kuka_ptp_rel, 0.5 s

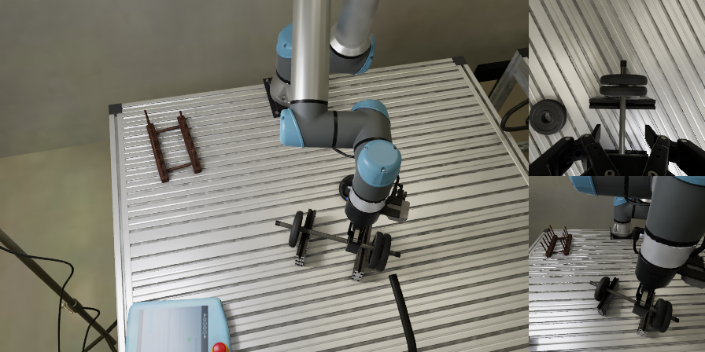R joints 76 -75 108 -123 -90 104, 556 -5 107, -1 0 -100, 87 -49 -1, 72. Camera 997 -316 1126, -53 12 -84, 22 98 0

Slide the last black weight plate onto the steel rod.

PTP_REL {A1 0.01, A2 -0.09, A3 0.41, A4 -0.66, A5 0.02, A6 0.01}
GRIP(87.6)
